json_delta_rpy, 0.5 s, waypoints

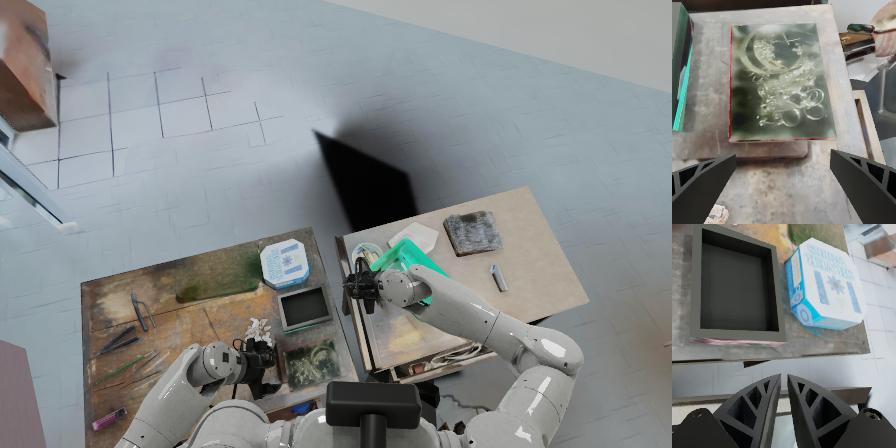R 430 19 108, 28 57 -77, 86 20 46, 6. L 197 205 57, 13 -48 -87, -96 -27 0, 79. Camera -2 55 1241, 48 1 -88, 5 -100 2

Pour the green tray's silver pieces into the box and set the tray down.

{"right": {"position": {"x": -3.6, "y": -30.2, "z": -5.0}, "rotation": {"roll": 3.6, "pitch": 3.4, "yaw": -11.7}, "grip": 0.17}, "left": {"position": {"x": 0.5, "y": -0.5, "z": -0.9}, "rotation": {"roll": -0.3, "pitch": -0.3, "yaw": 0.2}, "grip": 0.87}}
